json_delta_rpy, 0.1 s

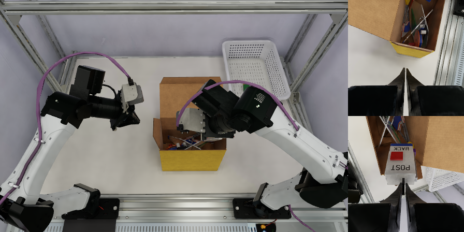R 178 -127 306, 35 21 -91, 94 -1 35, 4. L 212 120 296, 20 -79 -58, -97 -24 1, 0. Camera -167 1 954, 51 1 -86, 0 -100 -1

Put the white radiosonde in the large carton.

{"right": {"position": {"x": 0.9, "y": -0.4, "z": -3.5}, "rotation": {"roll": -0.7, "pitch": 0.5, "yaw": -0.1}, "grip": 0.00}}
